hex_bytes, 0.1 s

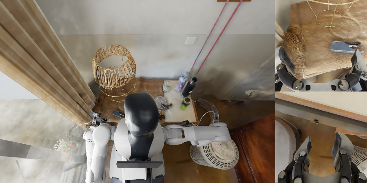R 458 1365 348, -16 78 61, 97 0 25, 47. L -341 1198 447, 27 29 92, 96 0 -28, 126. Camera 1348, -1 86 50, 100 1 0

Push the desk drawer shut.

7E57FD7CD7F47F07F1872800800800800800800000
